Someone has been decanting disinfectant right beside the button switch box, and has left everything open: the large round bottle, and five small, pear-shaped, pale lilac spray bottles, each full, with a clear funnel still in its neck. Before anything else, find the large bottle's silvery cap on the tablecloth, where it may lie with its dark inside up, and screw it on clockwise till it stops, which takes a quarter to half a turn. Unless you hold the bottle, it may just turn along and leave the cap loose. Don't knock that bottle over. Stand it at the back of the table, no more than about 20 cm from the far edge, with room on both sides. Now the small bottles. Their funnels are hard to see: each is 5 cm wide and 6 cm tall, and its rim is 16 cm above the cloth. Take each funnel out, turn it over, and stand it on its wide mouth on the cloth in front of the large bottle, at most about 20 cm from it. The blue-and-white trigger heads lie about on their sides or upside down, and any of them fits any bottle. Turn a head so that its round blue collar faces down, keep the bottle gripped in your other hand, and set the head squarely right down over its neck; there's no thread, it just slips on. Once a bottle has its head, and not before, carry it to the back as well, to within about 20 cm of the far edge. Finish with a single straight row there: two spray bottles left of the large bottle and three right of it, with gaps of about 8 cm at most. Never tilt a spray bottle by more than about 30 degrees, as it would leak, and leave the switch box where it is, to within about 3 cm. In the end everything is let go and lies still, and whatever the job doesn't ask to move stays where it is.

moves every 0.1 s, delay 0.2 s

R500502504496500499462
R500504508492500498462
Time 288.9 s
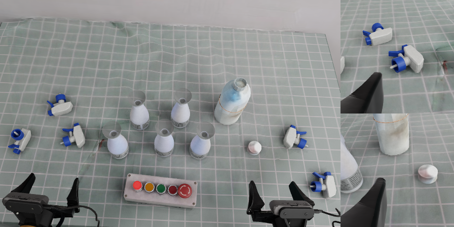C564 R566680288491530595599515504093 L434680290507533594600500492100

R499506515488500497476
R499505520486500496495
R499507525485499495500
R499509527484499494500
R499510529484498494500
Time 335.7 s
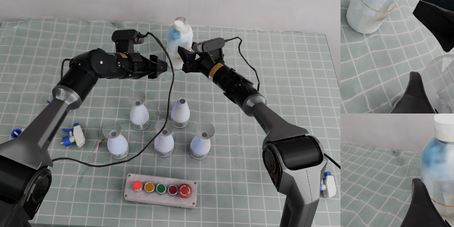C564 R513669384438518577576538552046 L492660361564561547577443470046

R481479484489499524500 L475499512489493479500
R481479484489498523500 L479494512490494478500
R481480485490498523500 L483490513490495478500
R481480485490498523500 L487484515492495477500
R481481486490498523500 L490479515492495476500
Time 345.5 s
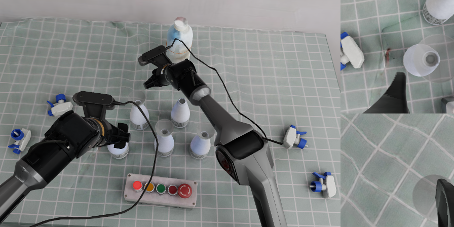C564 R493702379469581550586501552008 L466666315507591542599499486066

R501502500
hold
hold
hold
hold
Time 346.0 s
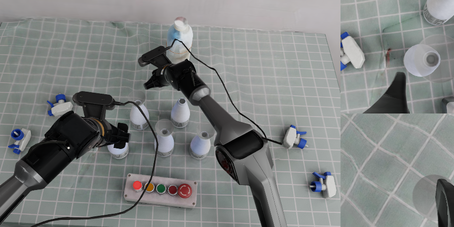C564 R493702379469581549585501552008 L466666315506590542599499486066

L501508505
L501514509
L501517512
L501514511
L501513510
L501512509
L500513509
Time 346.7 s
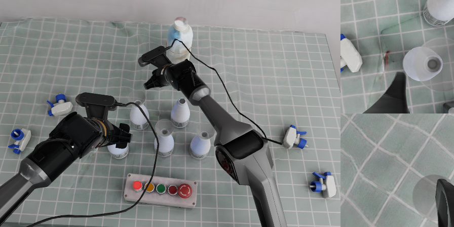C564 R493702379469581549585501552008 L466670316507590542599499486066

L500513509
L500512509501499501500
L500512509
L499511508
L500509507
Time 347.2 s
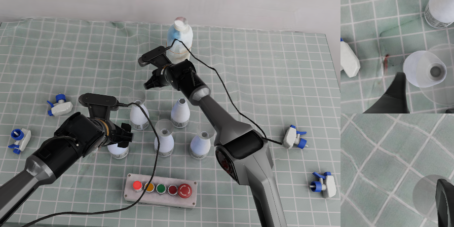C564 R493702379469581549585501552008 L466673318506590543599500486066

L500506505
L500505505
L499504504
L499504504
L499504504
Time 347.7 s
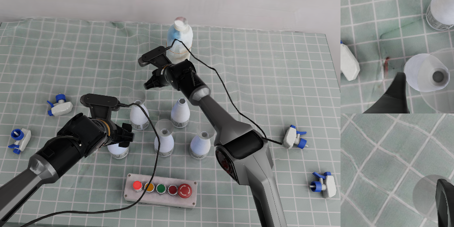C564 R494702379469581549585501552008 L467675319506590543599500486066

L499503503499500500474
L500502502499500500474
L500501501500500500485
L501500500500500499495
L501500500500500499495
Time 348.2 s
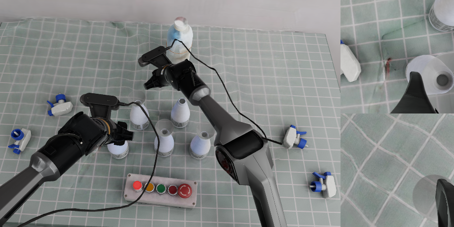C564 R494702379469581549585501552008 L466676320506590543599500487046

L501500500500500499495
L501500500500500500505
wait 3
R500500500500500500521 L500494500
R500500500500500500521 L500487500
R500500500500500500513 L500477499
L500470499
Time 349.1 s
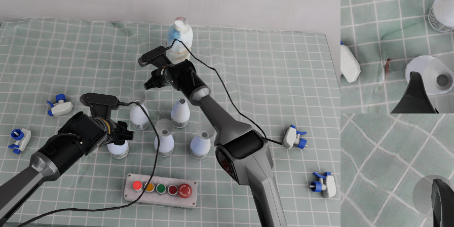C564 R494702379469581549585501552027 L466675320506590543599500487046

R502496497 L499466498
R504492494 L498463497
R507484489 L501465499503499497500
R509477486 L503466500505498494500
R510470485497502505518 L508472504509497489500
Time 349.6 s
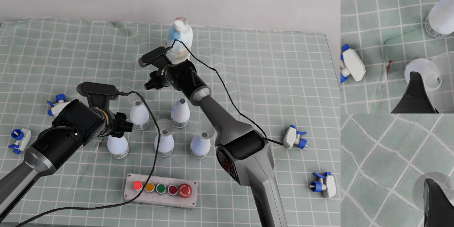C564 R495700376470582548585501552028 L467663321506590544599499487046

R510466486494503511518 L511477507512496485500
R509467486490504515510 L514481511514495481500
R507469485487504518500 L515484512515494480500
R504471483487504519500 L515485513515494480500
R502472482486504519500 L514485513515494480500
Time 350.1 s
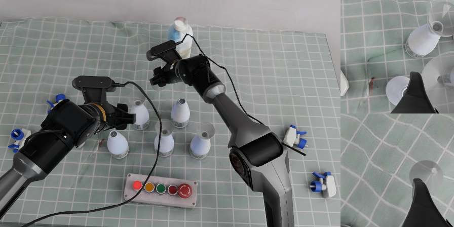C564 R499688373461581545587515548045 L472657324520581555598483490046

R501472483487504519500 L514484513515495479500
R501472483487504519500 L513484514515495479500
R502472483487503519500 L512483514515496479500
R502472483487503520500 L511483514515496479500
R502472484487503520500 L510482514515497479500
